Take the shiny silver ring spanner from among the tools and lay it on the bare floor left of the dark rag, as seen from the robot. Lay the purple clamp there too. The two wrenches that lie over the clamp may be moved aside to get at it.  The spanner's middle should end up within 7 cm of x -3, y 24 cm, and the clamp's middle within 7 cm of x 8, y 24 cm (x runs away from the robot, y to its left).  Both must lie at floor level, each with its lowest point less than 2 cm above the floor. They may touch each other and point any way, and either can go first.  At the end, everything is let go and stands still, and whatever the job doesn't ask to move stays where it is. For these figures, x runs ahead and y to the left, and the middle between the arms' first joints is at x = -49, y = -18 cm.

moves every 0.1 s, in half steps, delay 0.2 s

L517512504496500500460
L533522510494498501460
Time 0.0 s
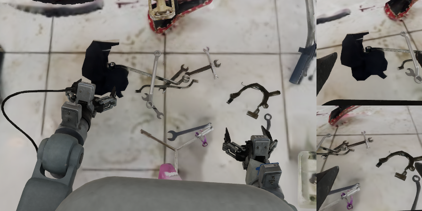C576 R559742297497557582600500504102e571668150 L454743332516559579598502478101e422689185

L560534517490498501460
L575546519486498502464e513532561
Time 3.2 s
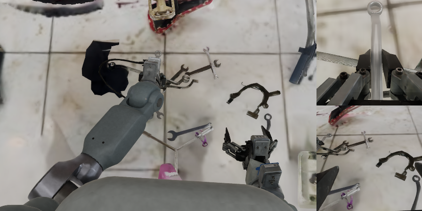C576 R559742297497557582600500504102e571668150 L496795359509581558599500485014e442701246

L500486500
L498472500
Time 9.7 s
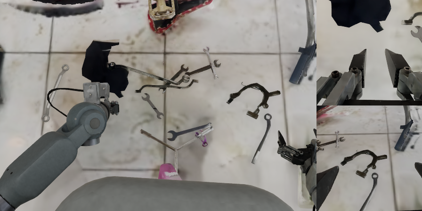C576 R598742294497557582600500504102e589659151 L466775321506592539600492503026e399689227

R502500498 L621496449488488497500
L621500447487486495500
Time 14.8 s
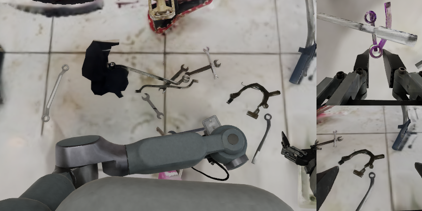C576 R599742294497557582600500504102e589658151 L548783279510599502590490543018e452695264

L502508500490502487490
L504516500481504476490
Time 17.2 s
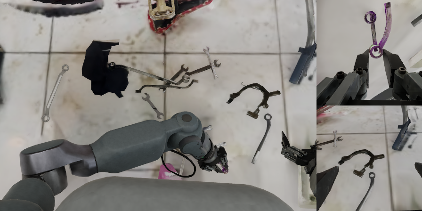C576 R599742293497557582600500504102e589658151 L553783267549582471583466543018e433695261

L484496520
L468490538
L443484567505498505490
L431480577507498509490
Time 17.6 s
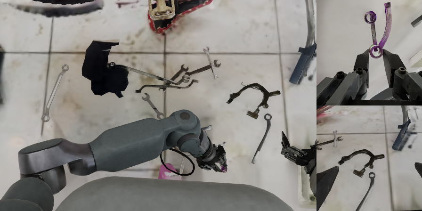C576 R599742293497557582600500504102e589658151 L549782270549582471583466544018e431694262

L418480586509498511490
L409482585511500511490
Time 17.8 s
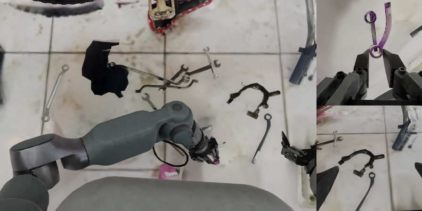C576 R599742293497557582600500504102e589658151 L542780278545585473584469544018e427692265

L400488578511500511490
L398492572509498511490e447480498
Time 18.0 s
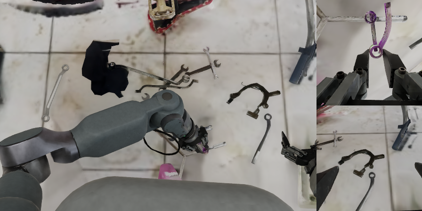C576 R599742293497557582600500504102e589658151 L532779287542588476586471543018e421689267

L395496567509498511490e449482492
L397498565509498509490
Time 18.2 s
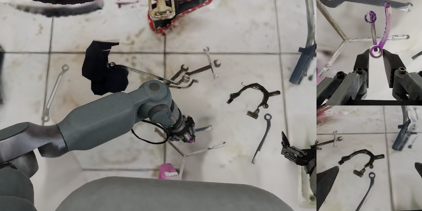C576 R599742293497557582600500504102e589658151 L520778295538590480587473542018e416686268

L393500565509500511490
L392498571512498513490
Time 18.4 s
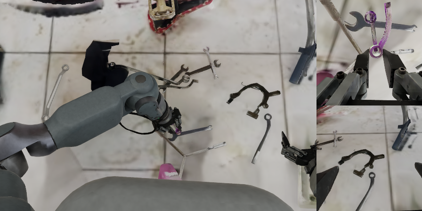C576 R599742293497557582600500504102e589658151 L509778301535592483587475542018e410683267

L391498569512498513490e461480493
L391500565509500511490e465482490
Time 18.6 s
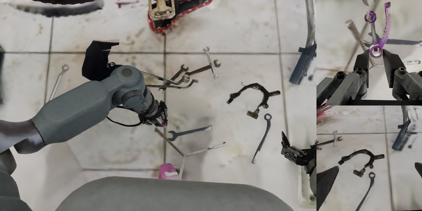C576 R599742293497557582600500504102e589658151 L498778309530594487588477542018e405681267

L393502565507498511490
L387504568510496513490
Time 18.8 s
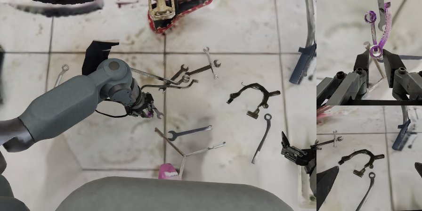C576 R599742293497557582600500504102e589658151 L487778316527596490589479540018e401678267

L390500571511498511490
L387502568510498513490
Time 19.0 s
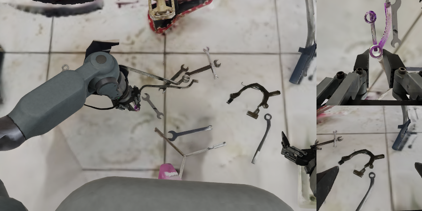C576 R599742293497557582600500504102e589658151 L475778323522597494590482541018e398675267

L385502570510496513490
L389500569509498511490
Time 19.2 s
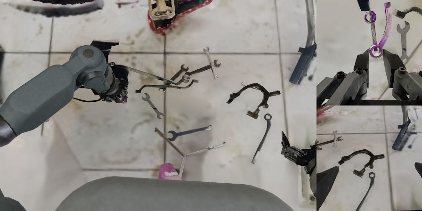C576 R599742293497557582600500504102e589658151 L463778329518598497590485540018e395673267

L383502568510498513490
L385502570510496513490
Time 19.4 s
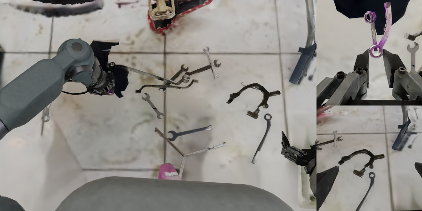C576 R599742293497557582600500504102e589658151 L452778336514599501591487540018e393670268

L385502568510496513490
L383502568510496513490
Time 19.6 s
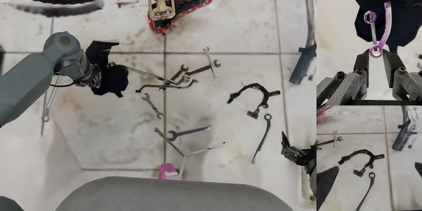C576 R599742293497557582600500504102e589658151 L441778344509599505591489540018e391668269

L383510566508496513490
L385518564508498513490
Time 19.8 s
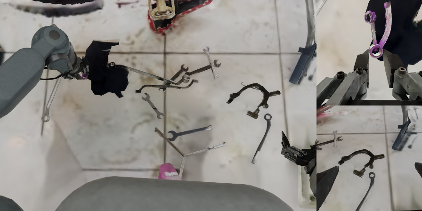C576 R599742293497557582600500504102e589658151 L429778351505599509591492541018e391666270

L394538557508498513490e518488534
L401554550507496511490e531494541
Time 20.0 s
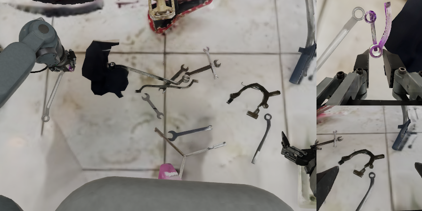C576 R599742293497557582600500504102e589658151 L418779359501599512591494541018e391665273

L427560531503498510490
L447560514499498506490
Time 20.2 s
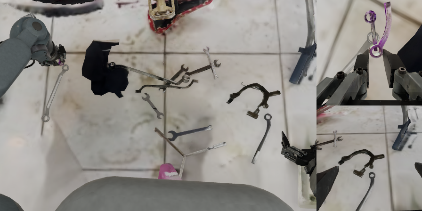C576 R599742293497557582600500504102e589658151 L409784365498599516591496541018e394664276

L474550505
L480538500
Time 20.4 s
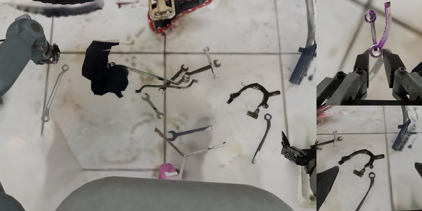C576 R599742293497557582600500504102e589658151 L405790367496599516591497541018e399666279

L486528498
L492522497
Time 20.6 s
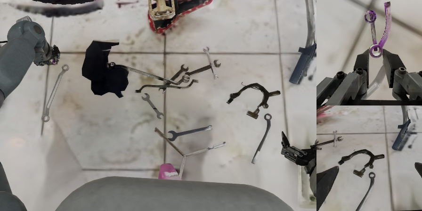C576 R599742293497557582600500504102e589658151 L403794367495599516591498542018e403667281

L494512497e509494511
L496504496e501492508
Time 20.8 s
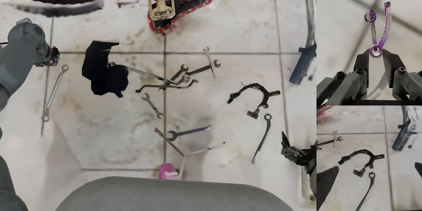C576 R599742293497557582600500504102e589658151 L403796367495599516591498542018e405667282

L494500499
L496502498
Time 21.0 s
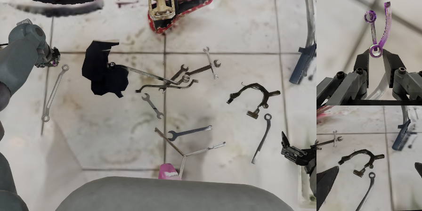C576 R599742293497557582600500504102e589658151 L403797367495599516591498542018e406667283

hold
hold
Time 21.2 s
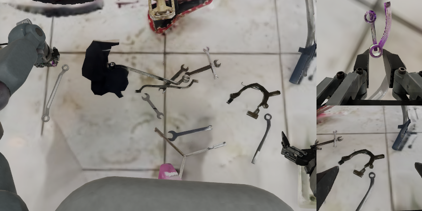C576 R599742293497557582600500504102e589658151 L402797367495599516591498542018e405667284

hold
hold
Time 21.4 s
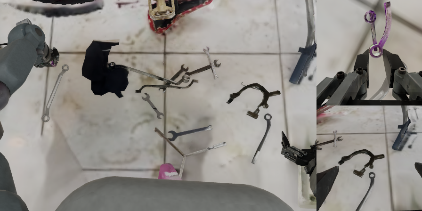C576 R599742293497557582600500504102e589658151 L402797367495599515591498542018e406667284

hold
L500500500500500500514
L500500500500500500514
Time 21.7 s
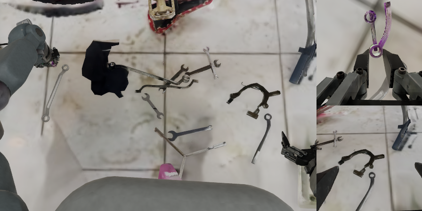C576 R599742293497557582600500504102e589658151 L402797367495599515591498542018e406667284

L500500500500500500512
hold
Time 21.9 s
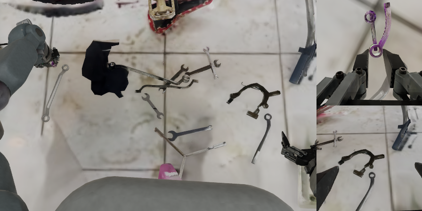C576 R599742293497557582600500504102e589658151 L402797367495599515591498542028e406667284

hold
hold
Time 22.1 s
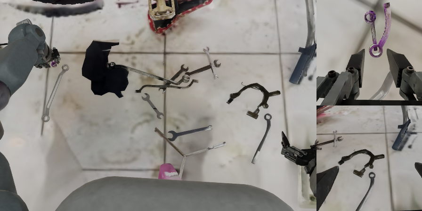C576 R599742293497557582600500504102e589658151 L402797367495599515591498542031e406667284

hold
L500480500
L502462498
L507434495
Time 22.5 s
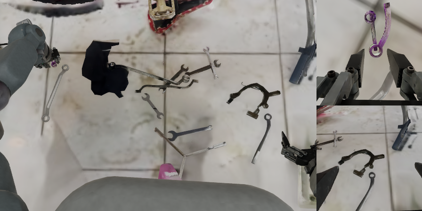C576 R599742293497557582600500504102e589658151 L402796366494599515591499542031e404666283

L517416490
L526414479
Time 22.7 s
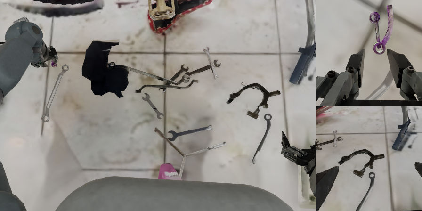C576 R599742293497557582600500504102e589658151 L400790366493599515590500543031e398663280

L530418468
L530438468e449456474
